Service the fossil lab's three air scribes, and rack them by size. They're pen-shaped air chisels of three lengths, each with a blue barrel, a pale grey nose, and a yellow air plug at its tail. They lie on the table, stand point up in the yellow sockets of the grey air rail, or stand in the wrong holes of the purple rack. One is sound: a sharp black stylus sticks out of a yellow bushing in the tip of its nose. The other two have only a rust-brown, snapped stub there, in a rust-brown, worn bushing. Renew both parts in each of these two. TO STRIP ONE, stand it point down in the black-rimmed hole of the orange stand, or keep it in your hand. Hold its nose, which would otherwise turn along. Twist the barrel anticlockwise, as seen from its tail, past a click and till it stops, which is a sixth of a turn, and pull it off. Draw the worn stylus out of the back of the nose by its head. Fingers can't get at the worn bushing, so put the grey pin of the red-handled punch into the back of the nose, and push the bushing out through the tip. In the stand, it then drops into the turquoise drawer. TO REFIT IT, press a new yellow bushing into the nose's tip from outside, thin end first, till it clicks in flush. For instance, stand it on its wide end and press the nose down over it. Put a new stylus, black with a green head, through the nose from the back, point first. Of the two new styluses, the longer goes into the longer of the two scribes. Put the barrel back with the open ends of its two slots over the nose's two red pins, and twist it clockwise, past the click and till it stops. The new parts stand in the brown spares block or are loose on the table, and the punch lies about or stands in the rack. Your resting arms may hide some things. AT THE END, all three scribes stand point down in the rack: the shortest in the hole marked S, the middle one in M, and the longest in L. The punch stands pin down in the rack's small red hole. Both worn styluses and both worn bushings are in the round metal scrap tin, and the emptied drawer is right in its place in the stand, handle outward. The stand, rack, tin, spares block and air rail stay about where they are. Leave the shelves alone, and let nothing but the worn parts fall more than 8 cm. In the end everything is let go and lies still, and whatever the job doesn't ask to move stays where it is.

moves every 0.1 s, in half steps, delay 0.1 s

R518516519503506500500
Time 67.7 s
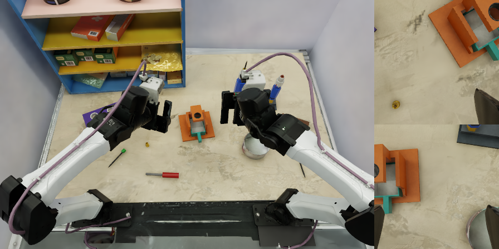C560 R540678369490551585599506509086 L478689368533563570593490465086

R535530539507510499500
R539534543508512501500
R539528553514510501482
R534516560521508503482
R538520567524510504486
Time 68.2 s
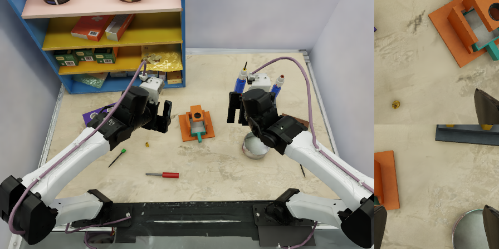C560 R548687374498552585600504500075 L478689368533563570593490465086

R528510555521506503500
R526508559521506501485
R527508563523506502486
R538520570523510499490
R532514557520508499500
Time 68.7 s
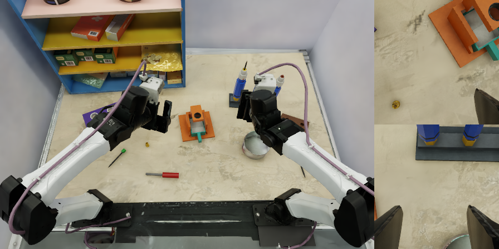C560 R556694382505546588600504493054 L478689368533563570593490465086

R527510561523508499493
R525502565526508499493
R529506569526510499495
R531508562522512498500
R523496556522510498500
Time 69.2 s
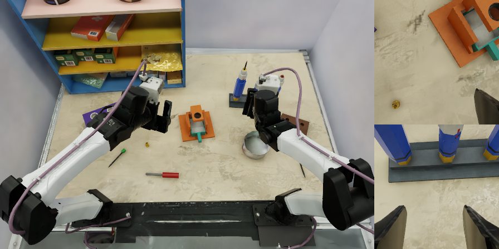C560 R563703391513542590599502485047 L478689368533563570593490465086

R515484552524508498500
R514482548522508498500
R516484541520510496500
R517484536517510496500
R516484531516510497500
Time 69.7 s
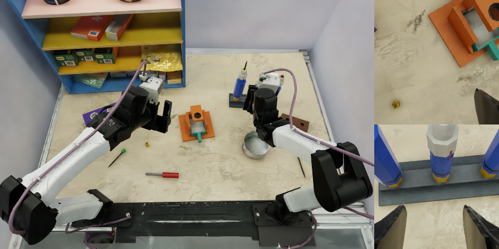C560 R566706398517536592598502481047 L478689368533563570593490465086

R516482528515510496500
R516484528513510497500
R516482528513508497500
R513480525513506497500
R509474521513506497500
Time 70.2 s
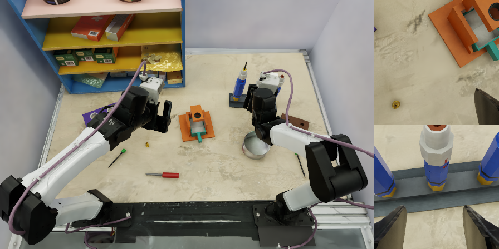C560 R567708401520534592597501478047 L478689368533563570593490465086

R505470519513504497500
R504472515512504498500
R504474515510504499500
R504476515510504499500
R503478513509502498500
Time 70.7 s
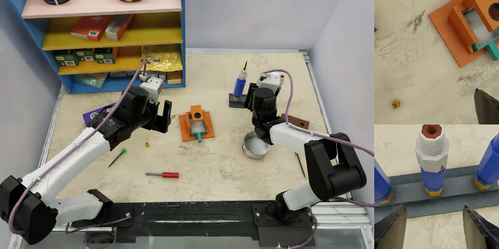C560 R568707402522532592597501477047 L478689368533563570593490465086

R502482512507502499500
R499484508
R498488507
R498490507
R498492504
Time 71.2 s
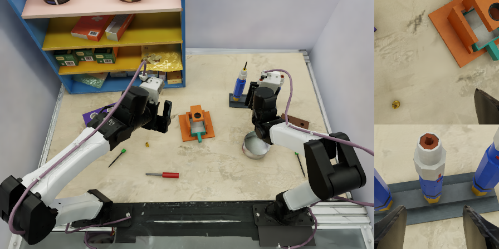C560 R568706403523529593597501475047 L478689368533563570593490465086

R498496501
hold
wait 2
R497508518507506499500
R497514534514512498500
R498516538517514499500
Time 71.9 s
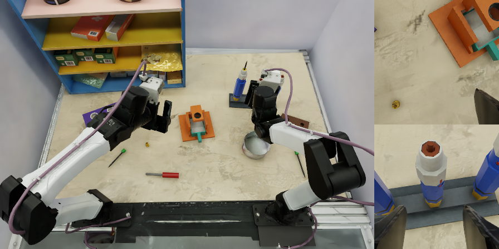C560 R569705404524528593597502474047 L478689368533563570593490465086

R504508536514512498500
R504488533514506501500
R505476535513504503500
R506482526510502502500
R505496519
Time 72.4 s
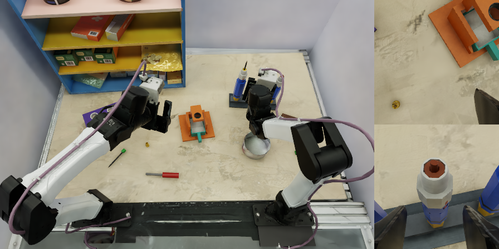C560 R569708411530522593595503469047 L478689368533563570593490465086

R507506515
R507506518
R504504520
R504502520
R499502514
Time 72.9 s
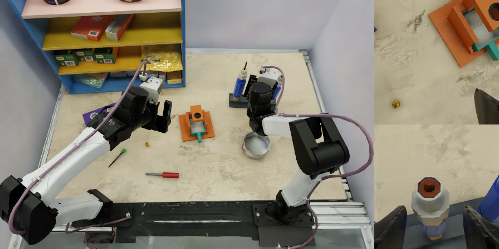C560 R571708414531521592594503467047 L478689368533563570593490465086

R496502508
R494502505
R495502504
R495502504
R494504502
R497502503
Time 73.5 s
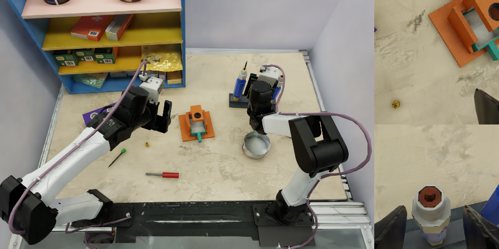C560 R571708415531521593595503468047 L478689368533563570593490465086

R497502503
hold
hold
hold
R500500500500500500460
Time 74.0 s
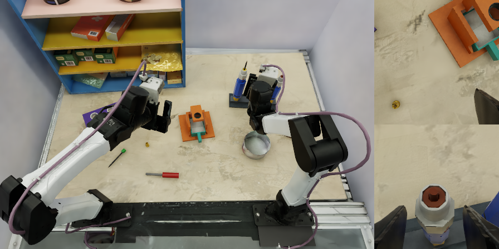C560 R570709415529521593595503469047 L478689368533563570593490465086

R500500500500500500460
R502500499500500500464
R500500500500500500473
R500500500500500500473
R500500500500500500473
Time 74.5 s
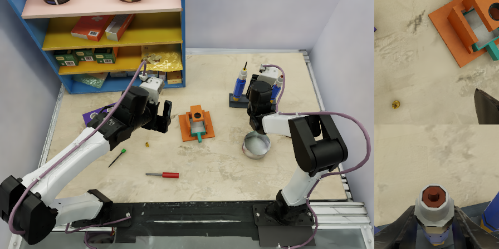C560 R570709415529521593595503469028 L478689368533563570593490466086

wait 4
R500484500 L519494497498498488500
R500470500 L536490496495494478500
R500450500 L560482494492490462500
R500432497 L580476496490488451500
R502414496 L596464496492486444490
R502402496507502505490 L602458498491484440490
R502416483512502521490 L605454498492484437486
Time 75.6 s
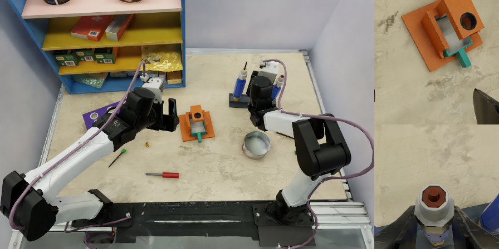C560 R570704416529523593595502469028 L487688366539561569592471473080

R503438466514502535490 L607450500493482435493
R504456442516502547490 L606446503492482434489
R501470423515502555490 L606444503493480435493
R498480408513500559490 L602446504493478435489
R492482406514500561490 L600444505493478435493
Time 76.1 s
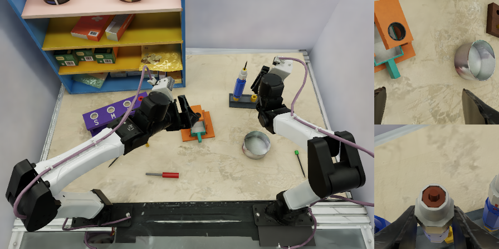C560 R571692410526520594593522470028 L504683364552552568579442483063

R487478407516500562490 L598442505493478433489
R481478409514500564490 L593442506493476433493
R479480413513500562490 L589444507492476434490
R479482413511500564490 L585446505492478434494
R475488414510498562490 L576446507492478434500
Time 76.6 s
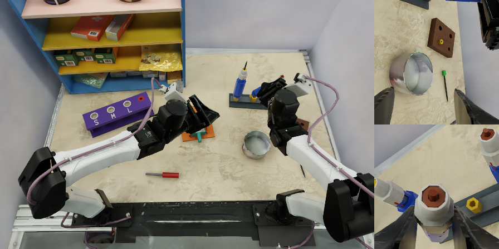C560 R570684395522516596579555473028 L521678363559538571558419495049

R471490415510498562490 L572444508493478433500
R470492421507498562490 L565444509493478433500
R473494424507498562490 L559448508490478432500
R476496431506500560490 L549452509490478432500
R480502439503502557490 L539454509492480437500
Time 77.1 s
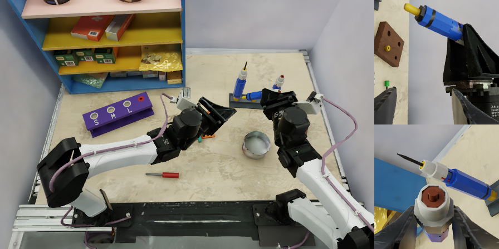C560 R565675381514511598555582483028 L534674364561524575529405507047

R487512456500502544490 L525458508495484447500
R490516466499504540490 L515462508496484451500
R494520474498504535490 L509464508497486456500
R492518475500504534490 L509470505497488459500
R495514478499504530490 L508478501497490466500
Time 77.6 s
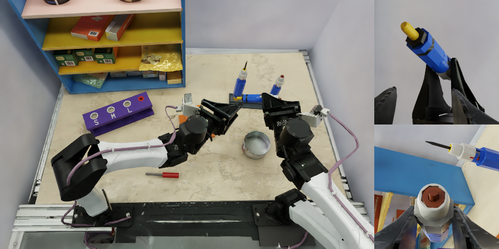C560 R561671374510508599533594489028 L538670366559512580503401512047

R496514483500504528490 L504480499499494474500
R496514485499504527490 L502482496500496482500
R494514487501504526490 L502482496500498487500
R494512487502504527490 L502486496501498492500
R495514488502504524490 L502490496502500493500
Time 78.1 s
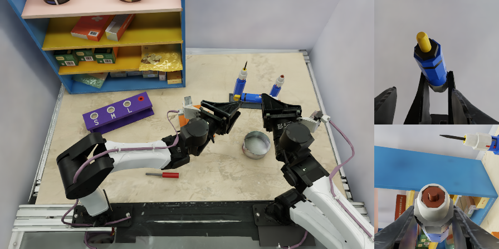C560 R559668371509507599519598491028 L538669367557507582492401514047

R501516492500504518490 L503492495
R503516495500504513490 L502496496
R505516496499504508490
R502516496499504506490 L502504499
R502518496499502506490 L500504500
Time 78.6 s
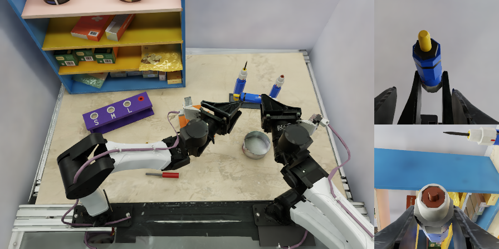C560 R559668370510507599512599492028 L538667366557504582488401513047

R502514496
R502506499
hold
R501496502
hold
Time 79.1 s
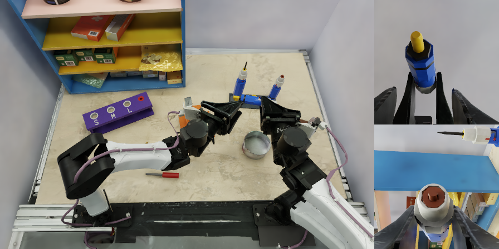C560 R559670370511507599509599492028 L538667366557504582488401513047

hold
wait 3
L513502515496500501500
L525502526493500501500
L527502529492500499500
L530490533
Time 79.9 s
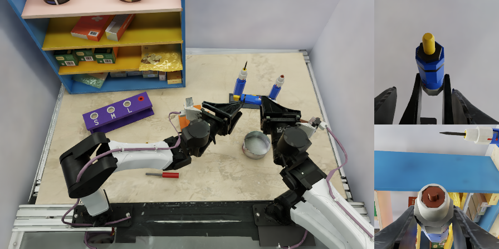C560 R559670370511507599509599492028 L540670367557506582490402514047

L523482533
L520476533
L516478526
L515480521
L514478520
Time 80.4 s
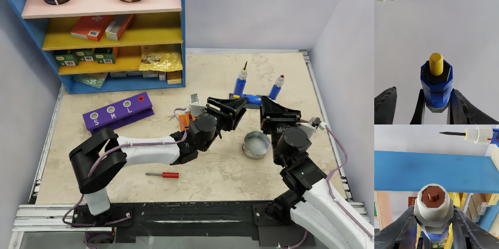C560 R559670370511507599509599492028 L543671371557508582490402516047

L516478523
L516478526
L513482525
L511482519
L509480514
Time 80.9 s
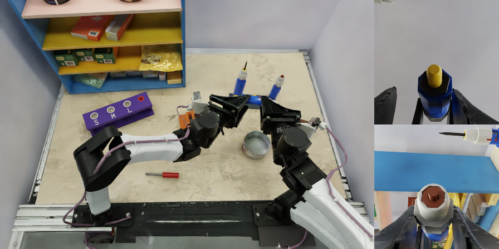C560 R559670370511507599509599492028 L545671374557508582490402517047

L506480510
L506480510
L506480510
L506480510
L505480509
L501488504
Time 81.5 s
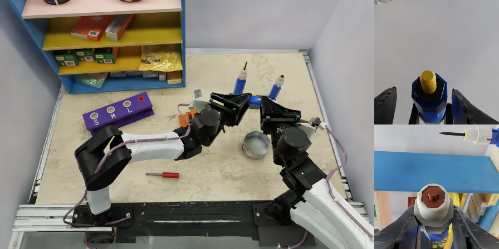C560 R559670370511507599509599492028 L546669375557507582489402516047

hold
hold
hold
hold
L500498500502500499460
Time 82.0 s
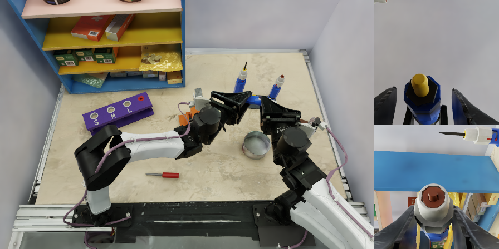C560 R559670370511507599509599492028 L546668375557507582489402517047

L500498500502500499460
L500498500502500499465
L500500500500500500475
L500500500501500502475
L500500500501500502475
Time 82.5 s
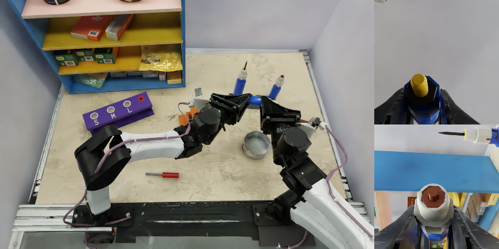C560 R559670370511507599509599492028 L546668375557507582488402517026

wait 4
R500498500500500500518
R500498500500500500518
R500498500500500500517
L500496500
L499490498
L499490498
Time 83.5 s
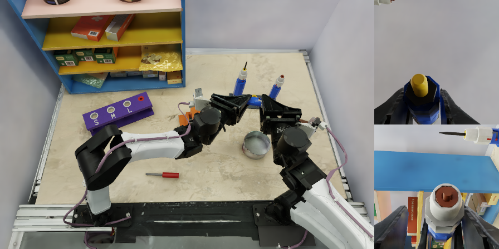C560 R559670370511507599509599492045 L546670375557508582491402517026

L499490498
R497500481 L499490498
R496498464 L499490498
R498500447 L500490500
R500502440 L500492500
R505480449495498491500 L497492497502502499490
R508466460492494481500 L495490494504504502490
R512474480491496479500 L495490494
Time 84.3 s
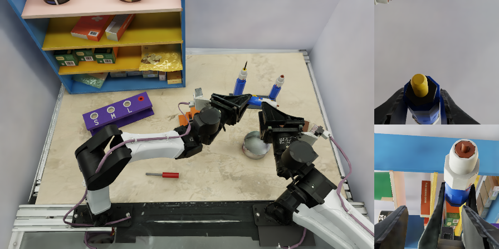C560 R556665360504503600507600497045 L546669375558507581490402516026

R502458475494488474500 L485480482514510507490
R493458470494480468500 L474470469522516513490
R487458469494478468500 L469464463524518514490
R483444464499472467500 L463446455530522514490
R476450462499468462500 L462438451536526515490
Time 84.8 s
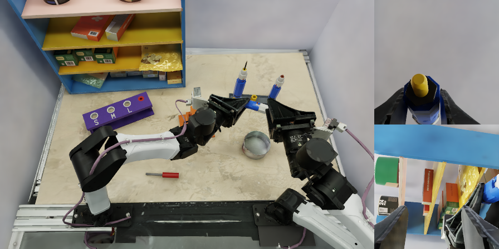C560 R557652355497501600516599499045 L544669372562508578499401511026

R476468471496472464500 L468450456530522514490
R470464467499470462500 L463456453533524517490
R465466467499466459500 L462464448535528520490
R461460462504462455500 L453474440537532526490
R460452458508458457500 L449474439541534528490
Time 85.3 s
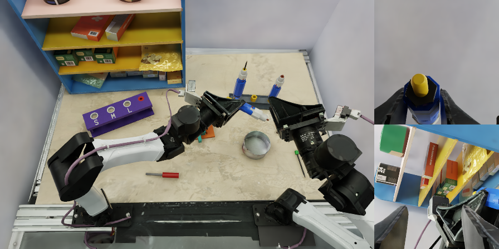C560 R554640349481499598531595507045 L538662365572502570509401493026

R457462458511458457500 L447480437541536531490
R454470458513458456500 L451490434541536534490
R448478460515456456500 L451504434541536536490
R448482460517456457500 L452512436539536538490
R447486461521456459500 L452518436539538538490
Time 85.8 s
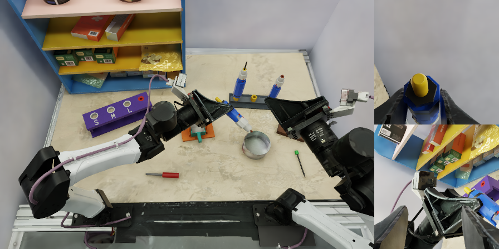C560 R549629342459496591546585524045 L528655356583497556519408467026

R448490463523458462500 L452522439538538539490
R448496463527458464500 L452524439538538539490
R449498464529458466500 L453528438538538539490
R446500464534456469500 L454528439538538539490
R446502467537456472500 L456524441538538539490
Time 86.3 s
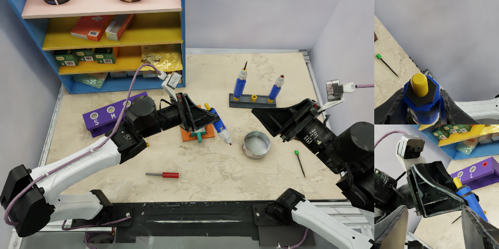C560 R541629336438496578554570546045 L518654347592502539526423442026

R444506471539458475500 L458518444538538539490
R443520475540460477500 L461504447538538536490
R439542483540460477500 L462494448541538534490
R438554484540460477500 L463494450540538532490
R442564486540464482500 L469500453537536532490
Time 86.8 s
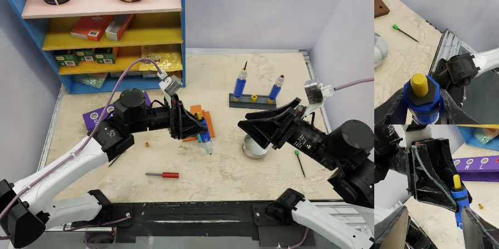C560 R532632332420492560549551571045 L511655339596514523527444422026

R446568488539468488500 L471502456533534530490
R450566487538470492500 L476506462526530528490
R453564487539472494500 L478506464526530528490
R453560487541472497500 L482506466524530529490
R459550488537474498500 L487510472520528527490
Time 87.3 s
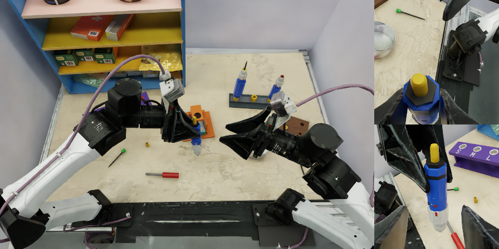C560 R523647332410492543538534586045 L507651334596524511520465408026

R461550491540474498500 L491508471522530529490
R465542493541474499500 L493510470522530529490
R468540496537478500500 L494508468519528526490
R472540497536476499500 L496504467519528526490
R476530496536478499500 L498502470519526526490
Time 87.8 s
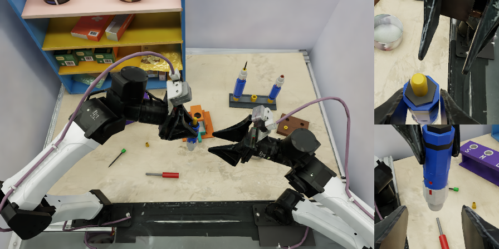C560 R517658331405488527525516595045 L505649332593535504511483402026

R479526497536478499500 L501500473519526526490
R486520496527484501500 L499508480514518523490
R492514494518490500500 L496514483509516521490
R498508494511494501500 L496514485507512520490
R500508497506498501500 L501508486508514519490
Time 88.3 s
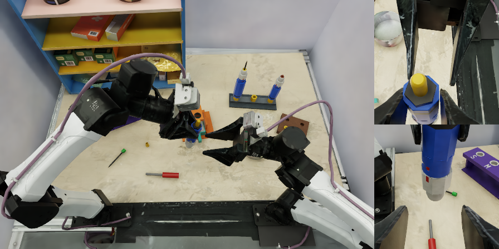C560 R513661331402486515515502599045 L506646329590544498501495400026

R500510500 L504502486510514518490
R500514500 L503504485510514518490
R500514500 L501506486508512519490
R500512500 L497512487503510516490
R501506502 L495516488500506513490
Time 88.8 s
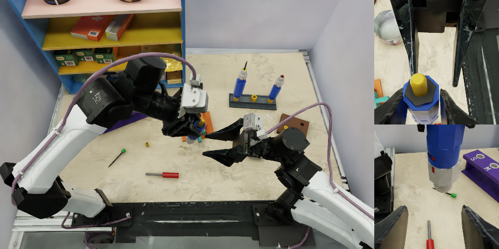C560 R513662331402485514514500599045 L508643329587549497494503400026

L493520488496504511490
L494518490498504510490
L495516488496504508490
L497514490498504507490
L498510491497504505490
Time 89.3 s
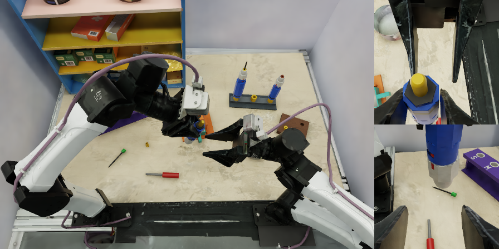C560 R513663331402485514514500599045 L507644328585552496493503400026

L501508494
L500504497
hold
hold
L502496499
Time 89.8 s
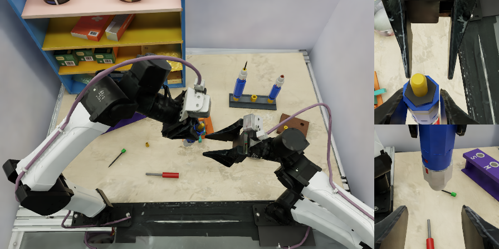C560 R513663331402485514515500599045 L507645328584554494492502400026

L502496499
L502496499
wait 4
R480496504503494500500
R464494507503492500500
R458492509504490502500
R455488506504492502500
R463468500508496506500
R468450496513498510500
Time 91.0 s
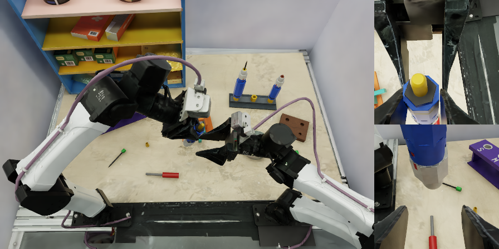C560 R508668333401490511511504599045 L507645328584554494492502400026

R477446501513500510500
R478450508511504509500
R481456508509504508500
R477458506508502506500
R475458508508502506500
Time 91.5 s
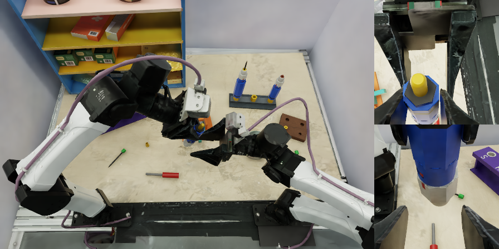C560 R504666332401488509509502600045 L507645327584554494492502400026

R475456508509502508500
R481458505509502508500
R487458503508502509500
R493458504508504509500
R491458502508502509500
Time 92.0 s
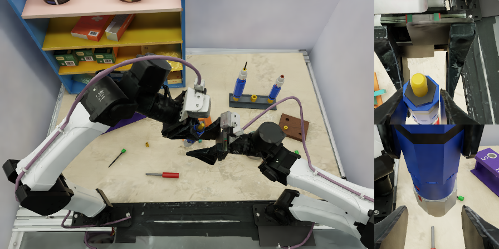C560 R502666333401489509509501600045 L507645327584554494492502400026

R493460501506502508500
R493460501506502508500
R494466502507502505500
R497480503
R498494504
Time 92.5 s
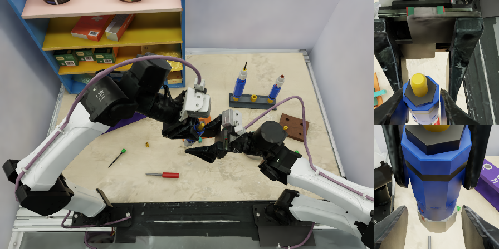C560 R501661333402485510510499599045 L507645328584554494492502400026

R498506501
R499508498
R499506498
R500506500
R500506500
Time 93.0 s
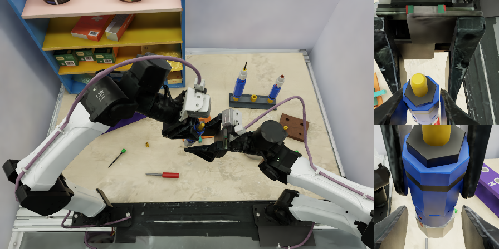C560 R501660333402484510511497599045 L507645328584554494492502400026

hold
hold
hold
hold
hold
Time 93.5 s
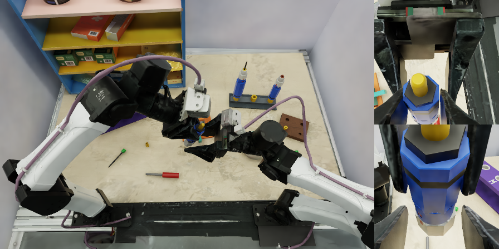C560 R501661333402485510511498599045 L507645328584554494492502400026

R500500500498500501460
R500498500498500501460
R500498500500500500467
R502498499500498500473
R502500499500498500473
